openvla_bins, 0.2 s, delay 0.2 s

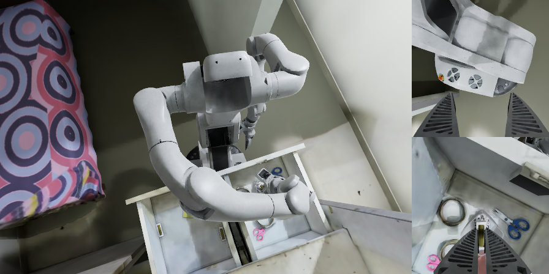R 274 242 919, -1 23 97, 71 -68 17, 13. L 249 36 1351, -9 59 80, -43 -75 50, 119. Base. Camera 1055, 0 -23 -97

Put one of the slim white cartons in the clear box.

130 129 132 128 129 128 0 128 128 128 128 128 128 252 128 128 128
